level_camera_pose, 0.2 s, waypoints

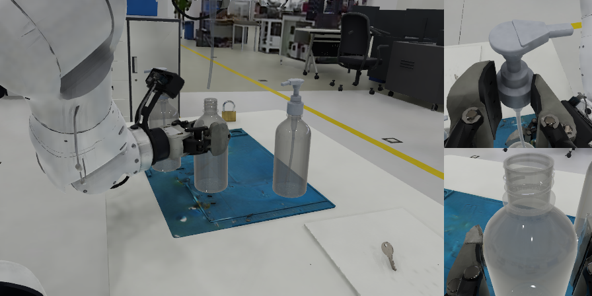R -17 231 684, 77 0 64, 64 1 -77, 70. L -15 -13 680, 15 15 -98, -99 -3 -15, 29. Camera 355, 0 36 93, 100 0 0
R496558421577500564564501423070 L496497420515515402401497485029

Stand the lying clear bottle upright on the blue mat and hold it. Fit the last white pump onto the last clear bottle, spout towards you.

R496559422577499564564501423029 L496500419513517402401500487000
